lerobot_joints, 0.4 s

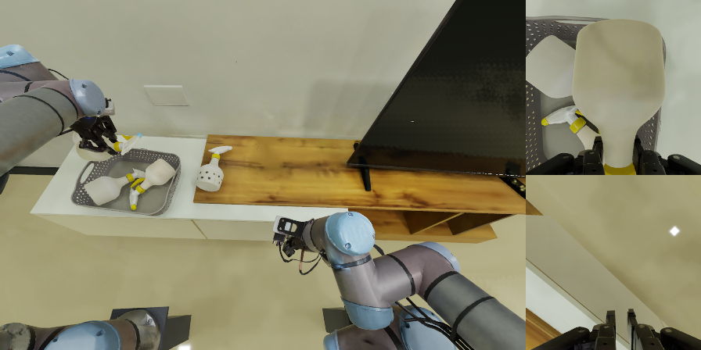R joints 104 -117 151 -140 -82 -25, 248 -112 522, 24 20 -95, -66 75 -1, 14. L joints 94 -77 96 -108 -100 103, 550 474 609, -2 -19 -98, 99 -14 0, 32. Camera 75 1 1177, 53 -4 -85, -4 -100 2
{"right_j1.pos": 104.1, "right_j2.pos": -117.0, "right_j3.pos": 151.5, "right_j4.pos": -140.2, "right_j5.pos": -82.3, "right_j6.pos": -25.2, "right_grip.pos": 17, "left_j1.pos": 94.1, "left_j2.pos": -76.7, "left_j3.pos": 96.4, "left_j4.pos": -107.7, "left_j5.pos": -100.3, "left_j6.pos": 103.0, "left_grip.pos": 36}

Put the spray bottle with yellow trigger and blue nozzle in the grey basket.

{"right_j1.pos": 104.1, "right_j2.pos": -117.0, "right_j3.pos": 151.5, "right_j4.pos": -140.2, "right_j5.pos": -82.3, "right_j6.pos": -25.2, "right_grip.pos": 16, "left_j1.pos": 94.1, "left_j2.pos": -72.4, "left_j3.pos": 102.0, "left_j4.pos": -117.7, "left_j5.pos": -99.8, "left_j6.pos": 101.1, "left_grip.pos": 12}
